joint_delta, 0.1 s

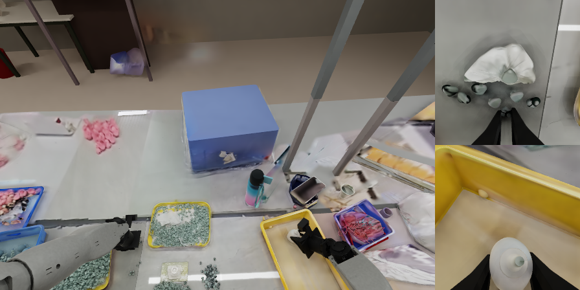R joints 10 -27 15 75 -3 -9 28, 451 -255 48, 53 45 -71, 65 -76 0, 35. L joints 33 52 -85 -63 98 36 -16, 428 437 13, 1 0 -100, 5 -100 0, 10. Torso joints -30. Base. Camera 160 62 995, 64 1 -76, -1 -100 -2

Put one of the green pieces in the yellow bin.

R500500500500500500500489 L499501500498500499499494 B500500500
